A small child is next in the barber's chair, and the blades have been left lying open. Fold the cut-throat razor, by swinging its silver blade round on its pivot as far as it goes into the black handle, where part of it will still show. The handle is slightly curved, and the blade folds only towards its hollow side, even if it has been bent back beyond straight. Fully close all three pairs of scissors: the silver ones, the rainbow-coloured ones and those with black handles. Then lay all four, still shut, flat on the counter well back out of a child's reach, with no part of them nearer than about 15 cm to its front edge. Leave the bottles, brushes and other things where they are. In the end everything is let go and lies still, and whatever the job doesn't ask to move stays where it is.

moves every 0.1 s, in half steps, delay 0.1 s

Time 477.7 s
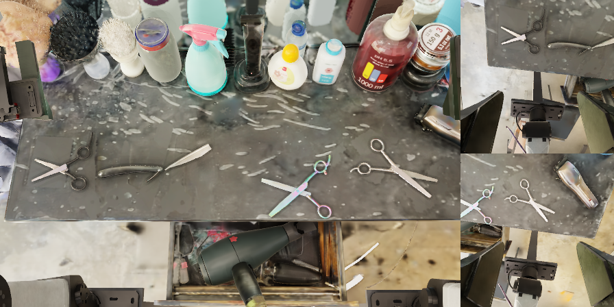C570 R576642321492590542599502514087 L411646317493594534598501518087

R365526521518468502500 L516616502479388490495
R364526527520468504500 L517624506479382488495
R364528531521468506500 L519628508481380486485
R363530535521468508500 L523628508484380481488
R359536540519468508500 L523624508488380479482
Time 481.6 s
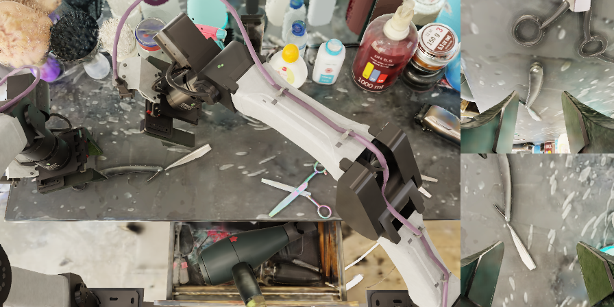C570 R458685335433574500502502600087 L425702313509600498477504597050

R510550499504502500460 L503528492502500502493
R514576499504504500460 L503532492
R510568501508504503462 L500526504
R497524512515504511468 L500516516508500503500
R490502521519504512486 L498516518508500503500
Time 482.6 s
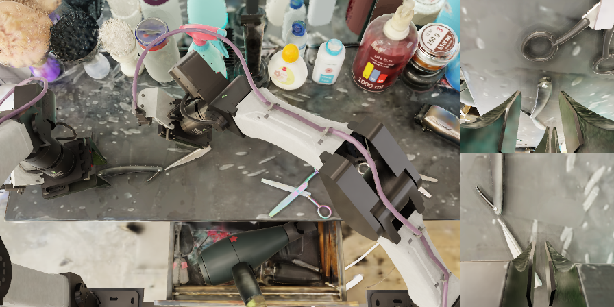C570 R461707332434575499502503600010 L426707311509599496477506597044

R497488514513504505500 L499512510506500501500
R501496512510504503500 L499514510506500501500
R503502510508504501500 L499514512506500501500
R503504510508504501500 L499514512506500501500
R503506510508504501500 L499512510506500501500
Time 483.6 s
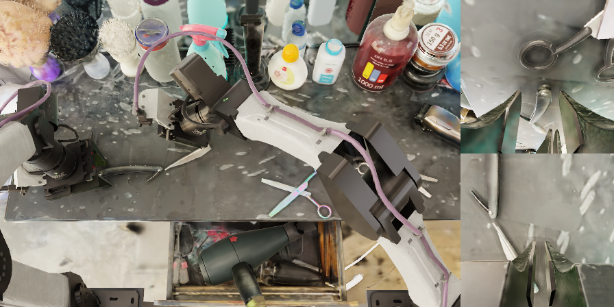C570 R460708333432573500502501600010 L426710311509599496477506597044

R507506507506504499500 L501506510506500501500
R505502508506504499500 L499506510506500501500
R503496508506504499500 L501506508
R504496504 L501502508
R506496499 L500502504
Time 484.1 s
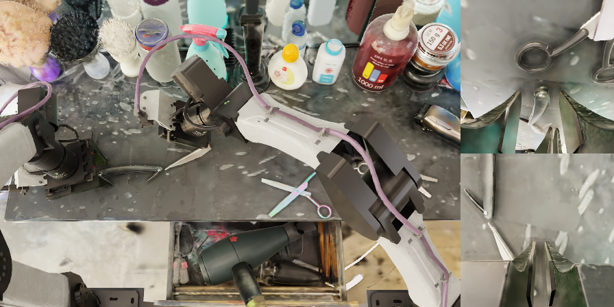C570 R460709334431573503502499600010 L426710312509600498477504597044

R506496497
R508496497
R508496497
R508496497
R506496497
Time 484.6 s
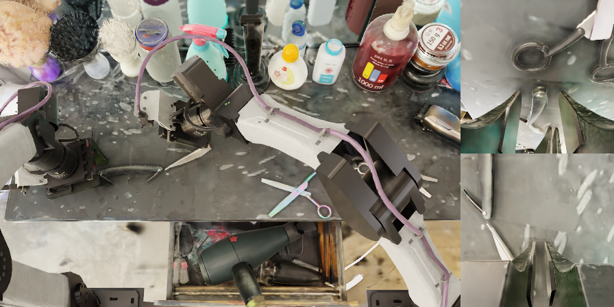C570 R460709334431572504503498600010 L426710312509600498477504597044

R506496497
R504496496
R504496496
R502496496
R500496496
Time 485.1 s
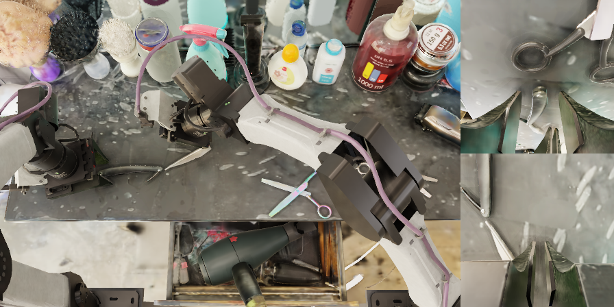C570 R461709334432573505504497600010 L426710312509600498477504597044

R500496498
R498496498
hold
R496496498
R498498500 L500502500500500502490
R498500502 L500502500500500502490
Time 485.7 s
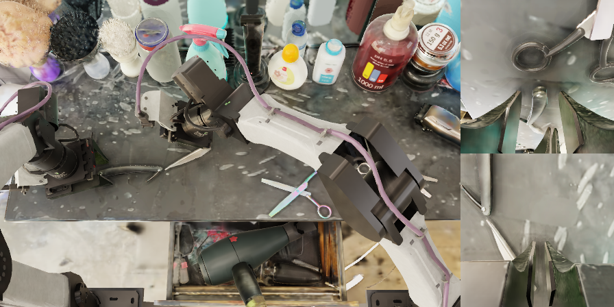C570 R461709334433574504504497600010 L426711312509600499477503597042

L500502496498500500482
L501502492498500500488
R498498500 L501502492496500500481
L499502492496500500488
R498498500498498502523 L499504492496500500480
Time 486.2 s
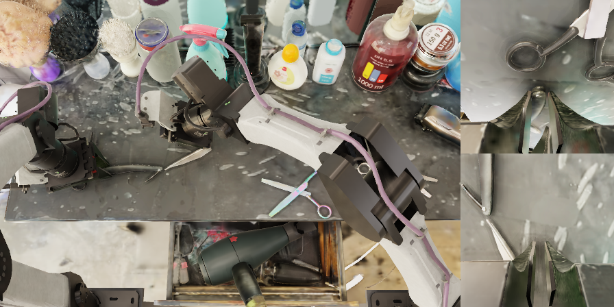C570 R461709334433574504504497600010 L426711313509600500477502597018

R498498502498496502523 L499504492496500500484
R498500500498496502536 L499504492496500500485
R496498498500496502522 L499504492496500500485
R494500499500496502514 L499504492
R494500501 L499504492
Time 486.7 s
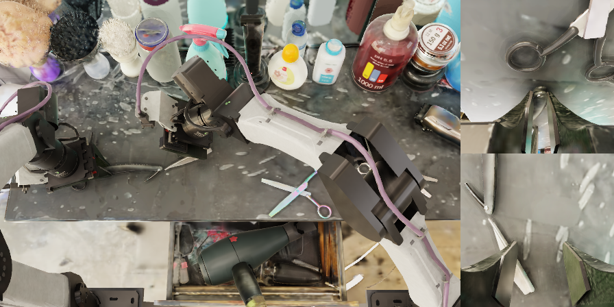C570 R462709333433574503503498600053 L426711313509600501477502597016

R496500502 L499504492
R494498505 L499504492
R494498505500500502520 L499504492
R494498505502500502520 L499504492
R496502504500500500512 L499504492
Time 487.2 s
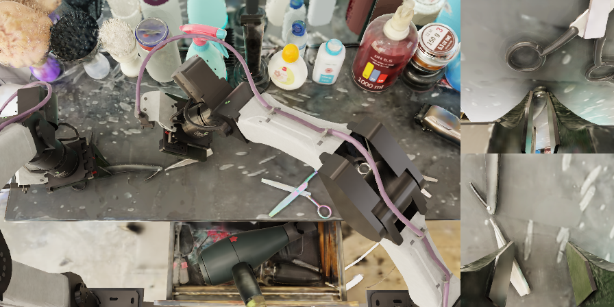C570 R461709333432574502502498600067 L426711313509600501477502597016

R498506502 L499504492
R498506502 L499504492
R502510500 L499504492
R501512494500498498514 L499504492
R501512490500496498514 L499504492
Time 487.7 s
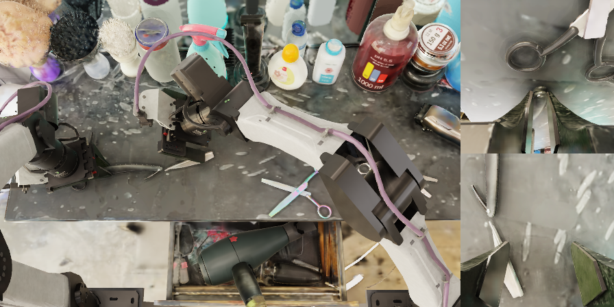C570 R461708334432573503502498600076 L426711313509600501477502597016

R497512472500490498509 L499504492
R496512458498486498500 L499504492
R489512445498482498500 L499504492
R484512433498478498500 L499504492
R482510433498482496500 L499504492
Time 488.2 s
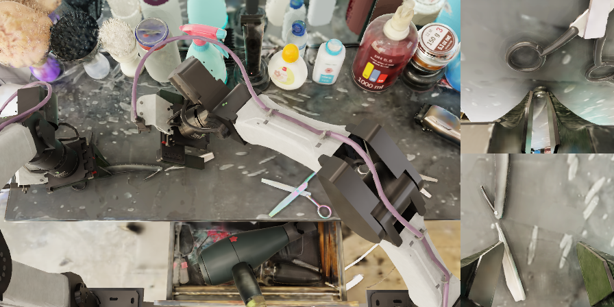C570 R459708331431573500496497600086 L426711313509600501477502597016

R482510437498486496500 L499504492
R481508450498492496500 L499504492
R480506460 L499504492
R479506470 L499504492
R476506480 L499504492
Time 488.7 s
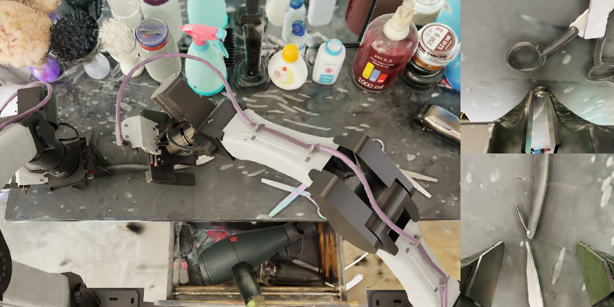C570 R453708321432573494487496599086 L426711313509600501477502597016

R473506489498504496500 L499504492
R473510493496506496500 L499504492
R473516491495508494500 L499504492
R473516489495508492500 L499504492
R469516489497508492500 L499504492
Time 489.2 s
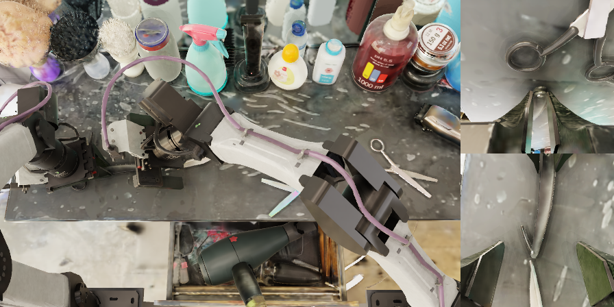C570 R447707320430571492485496599086 L426711313509600501477502597015

R471514493497508492500 L499504492
R482516496497508492500 L499504492
R486518499497508492500 L499504492
R490518501499508492500 L499504492
R488518499499508492500 L499504492
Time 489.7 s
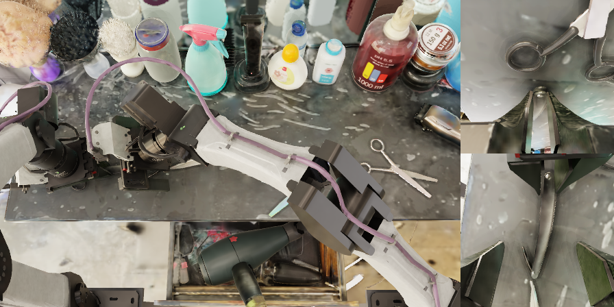C570 R441707319430571491485497599086 L426711313509600501477502597015

R492518497499508492500 L499504492
R493518495495508490500 L499504492
R494518497493508491500 L499504492
R496520496493508491500 L499504492
R499524494493508491500 L499504492
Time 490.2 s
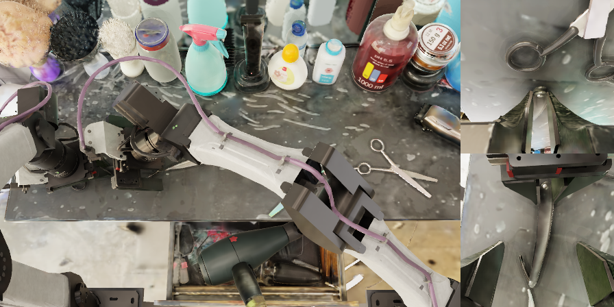C570 R438707319430571491485498599086 L426711313509600501477502597015

R503524492495508492489 L499504492
R501522492495508492489 L499504492
R499518492497506494492 L499504492
R501518494497506494500 L499504492
R502518496497506494500 L499504492
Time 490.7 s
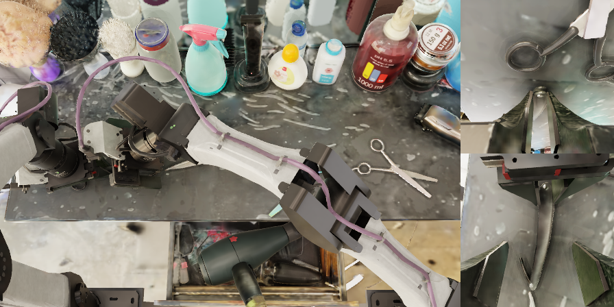C570 R438708319431572491486499599076 L426711313509600501477502597015

R502518496497506494500 L499504492
R502518496499506494500 L499504492
R502512498500504496500 L499504492
R502506500 L499504492
R502504500 L499504492
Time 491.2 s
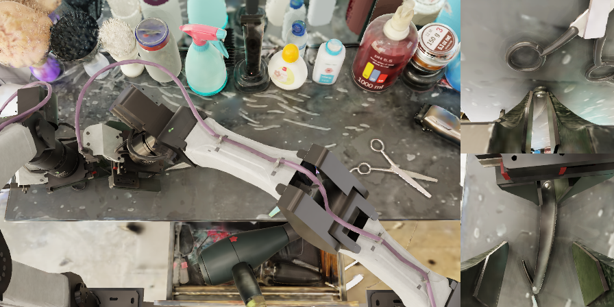C570 R438709318432573491488500599076 L426711313509600501477502597015

R502504500 L499504492
R502504500 L499504492
R502504500 L499504492
R502504502 L499504492
R502504502 L499504492
R502504500 L499504492
R502504500 L499504492
R502504500 L499504492
R502504500 L499504492
R502504500 L499504492
R502504500 L499504492
R502504500 L499504492
R502504500 L499504492
R502504500 L499504492
R502504500 L499504492
R502504500 L499504492
R502504500 L499504492
R500464502502500502500 L499504492
R498422502505500506500 L499504492
R525370514505504510482 L499504492
R547318528508506515482 L499504492
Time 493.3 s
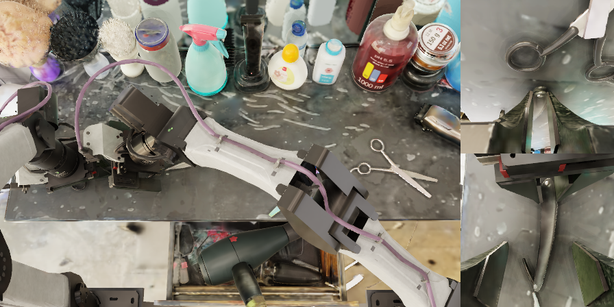C570 R439709318434575491489501599073 L426711313509600501477502597015

R583338546508510515460 L499504492
R609374568509512515463 L499504492
R609450566505510510462 L499504492
R584512556505504508482 L499504492
R537518529507496511492 L499504492
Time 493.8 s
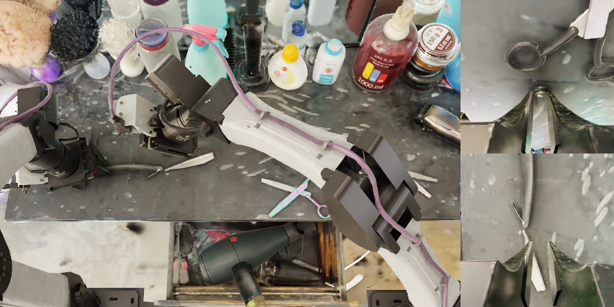C570 R458701326437578497500504600013 L426711313509600501477502597015

R501494514510490517500 L499504492
R475460512514488523500 L499504492
R471448513514488525500 L499504492
R477452508510488521500 L499504492
R480454504508488519500 L499504492
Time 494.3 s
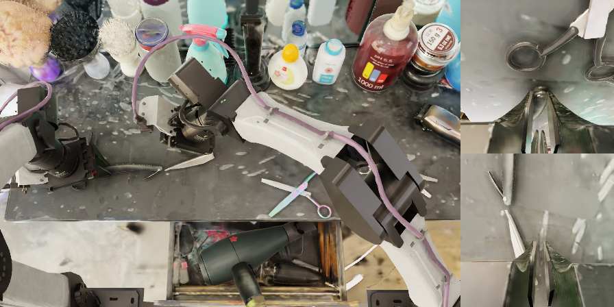C570 R464709329439579498502504600009 L426711313509600501477502597015

R480452504508490519500 L499504492
R480452504508490519500 L499504492
R482454504508492515500 L499504492
R486456503507494513500 L499504492
R490458505507496509500 L499504492
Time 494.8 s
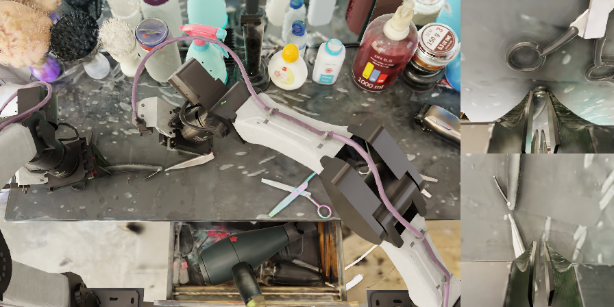C570 R462708328435576496498504600009 L426711313509600501477502597015

R492464505507498507500 L499504492
R496478504 L499504492
R500494502 L499504492
R502506500 L499504492
R504508500 L499504492
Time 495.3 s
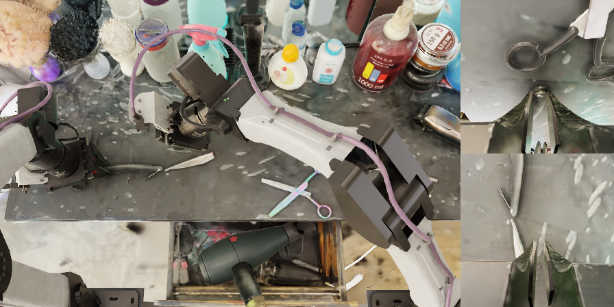C570 R460702329432573497496500600009 L426711313509600501477502597015

R504508500 L499504492
R504508500 L499504492
R504508500 L499504492
R504508500 L499504492
R502506500 L499504492
R502506500 L499504492
R504506500 L499504492
R502506500 L499504492
R502506500 L499504492
R502506500 L499504492
R502506500 L499504492
R506518503 L499504492
R509530505502502496500 L499504492
R509530505 L499504492
R505532508 L499504492
R499530510 L499504492
R499532510 L499504492
R499536510 L499504492
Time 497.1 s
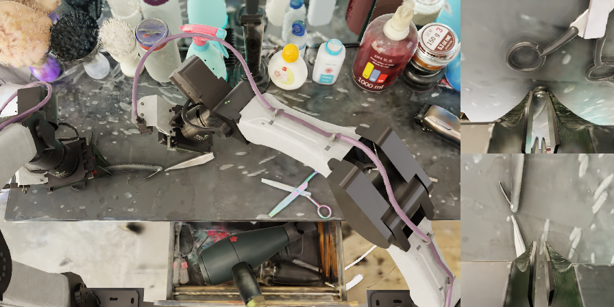C570 R462704328433574497496500600009 L426711313509600501477502597015

R499538510 L499504492
R499540510 L499504492
R501544508 L499504492
R501544508 L499504492
R501544508 L499504492
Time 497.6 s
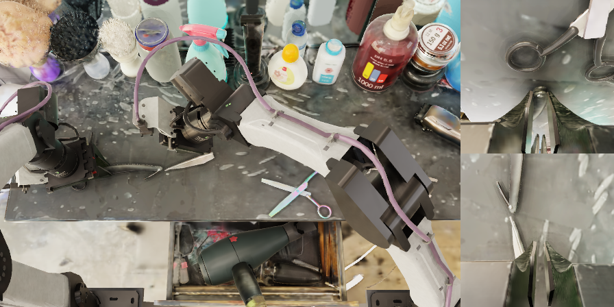C570 R461706328432573498496499600009 L426711313509600501477502597015

R501542506 L499504492
R503540506 L499504492
R503538506 L499504492
R503536506 L499504492
R503536506 L499504492
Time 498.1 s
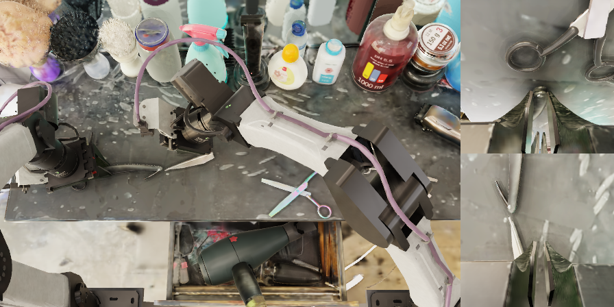C570 R461706328432573498496499600009 L426711313509600501477502597015

R503536506 L499504492
R503532506 L499504492
R502520504 L499504492
R502512504 L499504492
R504512502 L499504492
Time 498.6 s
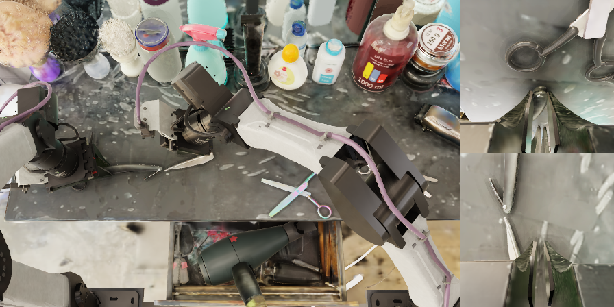C570 R461709329432573498496499600009 L426711313509600501477502597015

R504512500 L499504492
R506512499 L499504492
R506512499 L499504492
R506512499498500496516 L500498496498500500490
R504510500498500496516 L498492502502500500490
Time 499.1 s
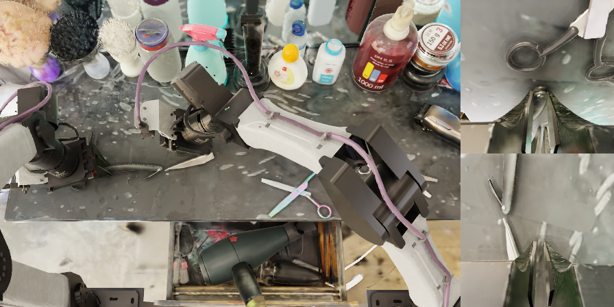C570 R461709330432573499496498600011 L426711313509600501477502597015

R506510495498500496528 L498490502
R505510485495498494518 L498486502
R506512483493498495528 L500486502
R506512481493498493518 L500486502
R508512479491498493528 L500486504
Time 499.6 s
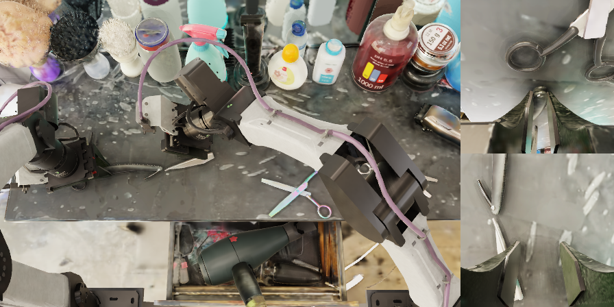C570 R461709332430572501497495600052 L426711313509600501477502597015

R508512477491498493519 L501486508
R506512477491498493524 L501486514
R508512477491498493514 L504486520
R508514477491498493508 L509486531
R508514477493498493500 L512486541
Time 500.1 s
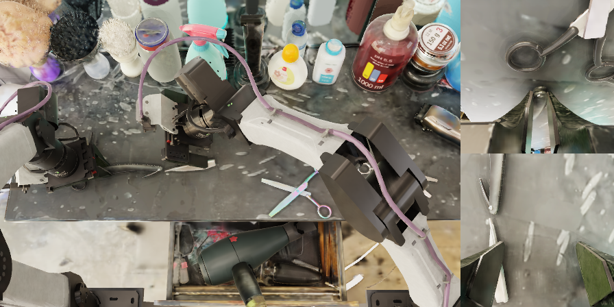C570 R461709333430572502498495600086 L426711313509600500477502597015

R506512479493498493500 L521486550504502502490
R506512479493498493500 L526486558506502501490
R506512479493498493500 L530486559508502499490
R506512479493498493500 L534488559510500499490
R506512479493498493500 L537488555510500499490
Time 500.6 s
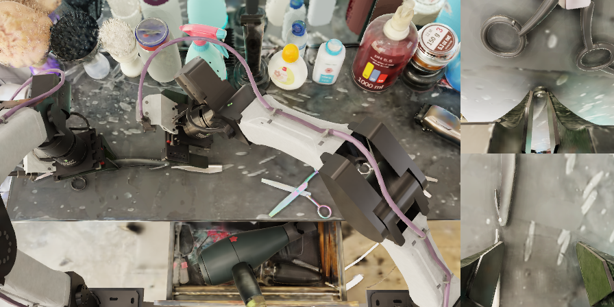C570 R461709333431572501498496600086 L429710317508600496480506598015

R506512481493498495500 L541488550510500499490
R504512484495500494500 L545488548510500497490
R504512484496500496500 L547488546512498497490
R504512484496500496500 L550488543512498497490
R504512484496500496500 L554488543512498495490
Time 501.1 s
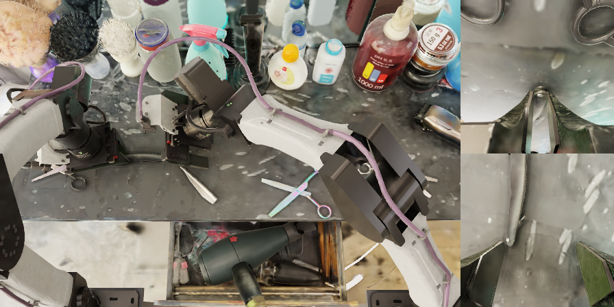C570 R461709332431572501497496600086 L436710320507600495483506598015

R504512484496500496500 L552490543512498495490
R504510484496500496500 L546492544512498495490
R504512484496500496500 L538492541512498495490
R504512484496500496500 L534492541512498495490
R504512484496500496500 L534494539512498495490
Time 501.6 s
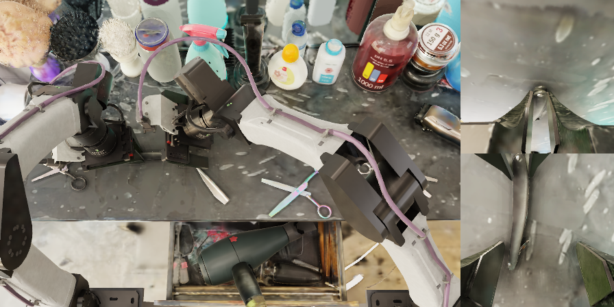C570 R461709332431572501497496600086 L442710321506600495484506599015

R504512484496500496500 L534494539512498495490
R504512484496498496500 L534496537512498495490
R504512484496500496500 L534498537512498495490
R504512484496500496500 L532500535512500495490
R504512484496500496500 L530500535512500495490
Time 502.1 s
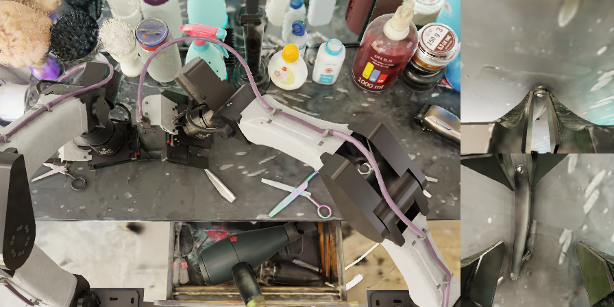C570 R461709332431572501497496600086 L445710321506600495483506598015

R504512484496500496500 L523500534512500495490
R504512484496500496500 L521500534512500495490
R504512484496500496500 L519500532512500495490
R504512484496500496500 L519500532512500495490
R504512484495500494500 L519500532510500495490
R504512484496500496500 L519500532512500495490
R504512484496500496500 L519500532512500495490
R504512484496500496500 L519500532510500495490
R503476486498500498500 L514500525508500497490
R499438488500500502500 L510500517506500497490
R523392490500500504500 L505500510504500500490
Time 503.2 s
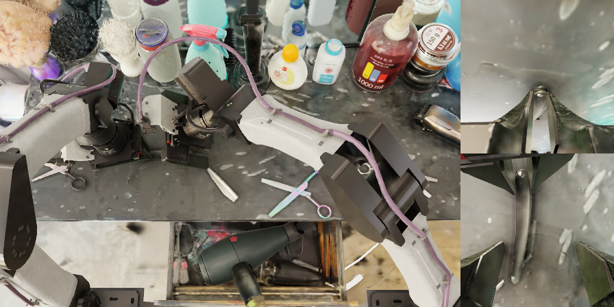C570 R461709332431573500497497600086 L446710321507600496483506598015

R542342496505502510500 L498498504502500500490
R573358509507504513500
R593382523512506517500
R592436533510506517500
R572478533508504515500
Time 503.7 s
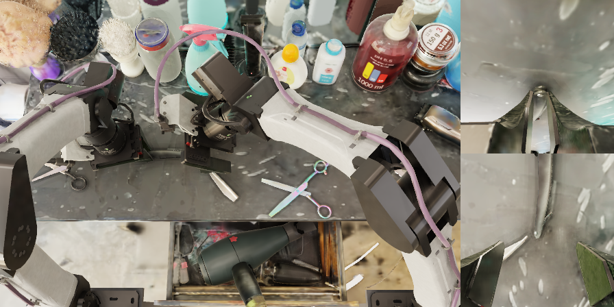C570 R477704327439579496500505600086 L446710321507600496483506598015

R529482525510498519500
R497464528516496525500
R500500500500500500500 L500500500
R500500500500500500500 L500500500500500500490
R496498500
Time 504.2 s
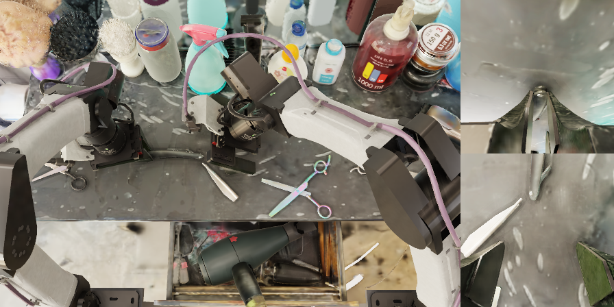C570 R486709327441581494502509600086 L446710321507600496483506598015

R498498504
R498498504
R498490504502502504500 L500494500
R498482504505500508500 L500490500
R497478506507500511500 L500484500
R495474509511498515500 L500478500
R491476515514498519500 L500474500
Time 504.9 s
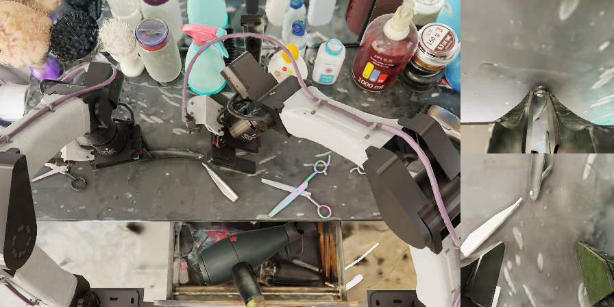C570 R486709327441581494501508600086 L446710321507600496483506598015

R486476519514498523500 L500470500
R482476524514498523500 L500470500
R478480524514498525500 L500470504
R480480524512498521500 L501470508
R482482522510500519500 L501470512
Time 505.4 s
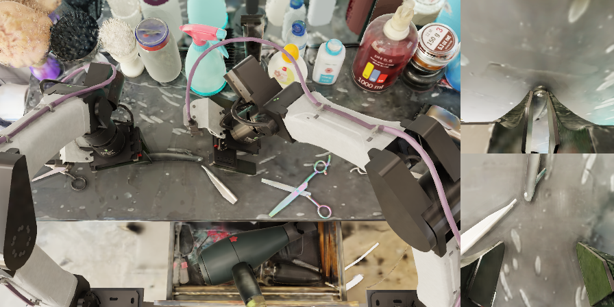C570 R485709328438578497499503600086 L446710320506600493483508598015

R486484521508500515500 L501470514506500499490
R486484521508500515500 L503470514506500499490
R488482519506500516500 L504470518508500497490
R488482519505500514500 L506472524512500497490
R488482519505500514500 L506478522512500497490
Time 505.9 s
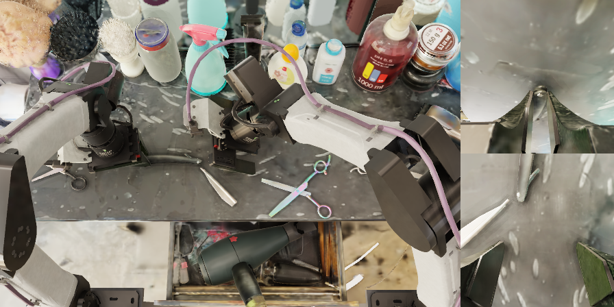C570 R484709328437577497498502600086 L445709319505599491483510598015

R488482519505500514500 L506486516508500497490
R488484519507502513500 L503496510
R490484517507502511500 L503500508
R491484513507502507500 L503502506
R493484509505502506500 L503502506
